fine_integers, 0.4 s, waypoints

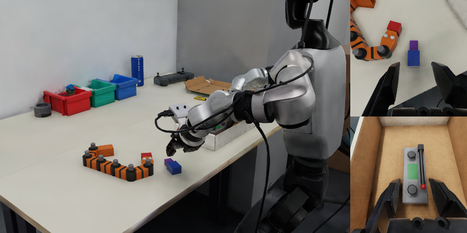R 270 -20 16, -1 74 -67, 100 -1 -2, 47. L 195 306 69, 60 -30 -74, -44 -90 1, 50. Camera -319 966 478, 58 -73 -35, -78 -62 0
26989,-2043,1610,-17407,-17044,-7487,4730,19459,30551,6917,27151,-6223,10447,4976

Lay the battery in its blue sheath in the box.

27081,-2294,2894,-17457,-17031,-7410,5042,19423,30668,6871,27181,-6213,10447,4998
